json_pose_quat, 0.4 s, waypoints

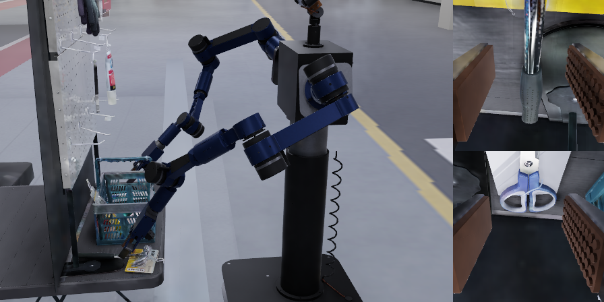R 631 -211 82, 69 8 -72, -13 99 -1, 42. L 624 272 40, 53 -19 -83, 15 98 -13, 43. Base. Camera 472 1785 919, -11 -93 -34, -99 12 0
{"right": {"position": [0.631, -0.211, 0.082], "rotation": [0.373, -0.062, 0.926, 0.020], "gripper": 0.042}, "left": {"position": [0.624, 0.272, 0.040], "rotation": [0.283, 0.056, 0.954, -0.082], "gripper": 0.043}, "base": [0.000, 0.000, 0.000]}

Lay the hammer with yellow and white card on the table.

{"right": {"position": [0.630, -0.211, 0.082], "gripper": 0.044}, "left": {"position": [0.611, 0.277, 0.060]}}
